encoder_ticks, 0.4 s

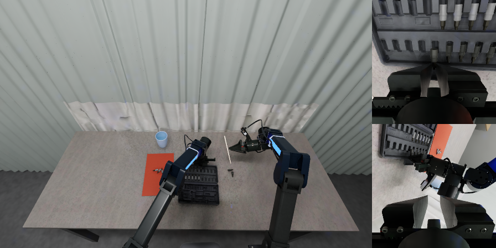R joints -12 131 103 -61 -62 -25, 460 -198 231, 18 86 -47, -31 50 81, 21. L joints -31 163 142 -57 2 -26, 472 -47 40, 11 -13 -99, 11 99 -11, 7. Camera -56 67 1016, 67 -2 -74, -3 -100 0
1915,3533,3218,1350,1346,1767,21,1699,3908,3667,1399,2066,1756,7

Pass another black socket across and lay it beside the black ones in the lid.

1915,3533,3216,1345,1343,1770,22,1699,3921,3668,1407,2061,1756,0
